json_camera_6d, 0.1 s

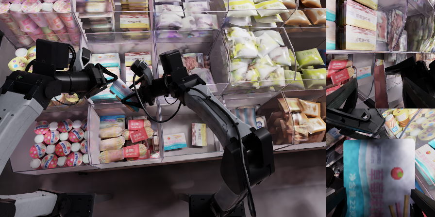R -117 -46 633, -95 20 26, 10 -59 80, 72. L -177 -87 608, 55 -13 82, 74 -39 -55, 57. Camera 971, 7 -39 -92
{"right": {"position": [-0.117, -0.046, 0.633], "rotation": [-0.309, -0.784, -0.538, 0.097, -0.589, 0.802], "gripper": 0.072}, "left": {"position": [-0.177, -0.087, 0.608], "rotation": [-0.388, -0.914, 0.122, 0.737, -0.386, -0.554], "gripper": 0.057}}

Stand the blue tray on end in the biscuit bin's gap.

{"right": {"position": [-0.117, -0.046, 0.634], "rotation": [-0.310, -0.783, -0.540, 0.099, -0.591, 0.800], "gripper": 0.068}, "left": {"position": [-0.159, -0.070, 0.620], "rotation": [-0.424, -0.879, 0.219, 0.679, -0.469, -0.566], "gripper": 0.050}}
